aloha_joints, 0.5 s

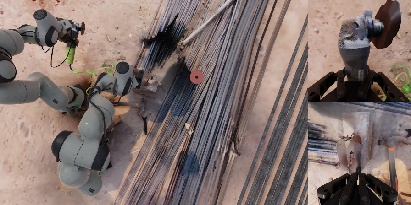R joints 31 26 14 -115 -8 139 86, 435 171 86, -1 -2 -100, -60 -80 2, 4. L joints 24 -12 44 -159 13 147 0, 160 587 91, 2 -4 -100, 82 -57 4, 66. Camera 480 -109 1305, 3 6 -100, 92 -40 1
[0.410, -0.215, 0.775, -2.779, 0.234, 2.564, 0.006, 0.75, 0.547, 0.452, 0.238, -2.009, -0.141, 2.426, 1.509, 0.05]

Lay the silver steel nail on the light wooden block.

[0.393, 0.134, 0.823, -2.689, -0.258, 2.753, 0.196, 0.29, 0.552, 0.448, 0.238, -2.007, -0.146, 2.439, 1.518, 0.26]
